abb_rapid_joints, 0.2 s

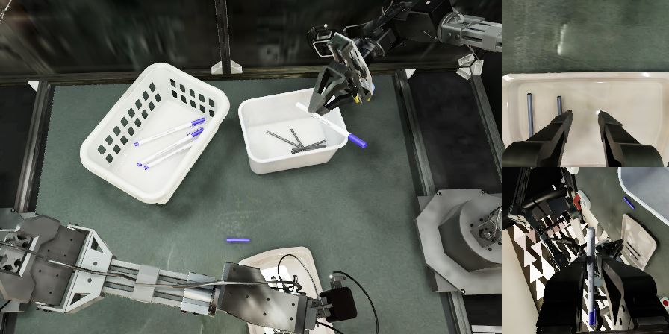R joints -65 12 22 66 90 -15, 203 -159 208, -60 73 -32, -11 -47 -88, 8. L joints -14 53 -45 1 85 -23, -124 -71 44, 1 2 -100, 99 17 1, 26. Camera -154 -27 796, 40 -2 -92, -5 -100 1
T_ROB_R: MoveAbsJ [-65.1,12.3,22.1,65.6,89.9,-15.5], vmax, fine, tool0;
T_ROB_R: g_MoveTo 7.7;
T_ROB_L: MoveAbsJ [-14.0,53.0,-45.4,1.2,85.0,-22.7], vmax, fine, tool0;
T_ROB_L: g_MoveTo 25.8;

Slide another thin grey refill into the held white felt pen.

T_ROB_R: MoveAbsJ [-63.9,13.2,20.5,64.4,89.3,-34.1], vmax, fine, tool0;
T_ROB_R: g_MoveTo 0.0;
T_ROB_L: MoveAbsJ [-16.3,58.5,-53.6,1.0,87.3,-25.6], vmax, fine, tool0;
T_ROB_L: g_MoveTo 26.1;
